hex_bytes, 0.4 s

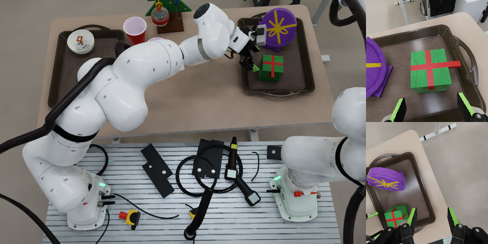R 559 805 745, 5 98 17, 95 0 -30, 60. L 284 1018 680, 66 75 -9, -12 -1 -99, 88. Camera 1105, -1 93 38, 100 1 0

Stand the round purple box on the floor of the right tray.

80080080080080080050B96A80C457800800800000
